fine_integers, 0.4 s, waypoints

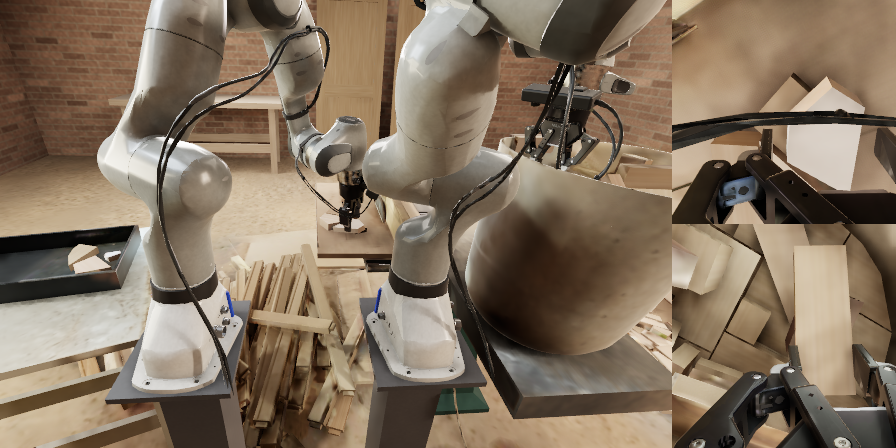R 132 -526 372, -2 5 -100, 87 50 0, 42. L 414 -147 102, 18 -9 -98, -86 46 -20, 75. Camera -534 -7 599, 88 -8 -46, -7 -100 4
13151,-52567,37154,-15484,-26848,-433,4197,41369,-14719,10216,-15574,25925,-2635,7490

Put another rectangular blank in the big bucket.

13119,-52656,36542,-15511,-26868,-392,5541,41552,-14826,9666,-15672,25867,-2625,3155
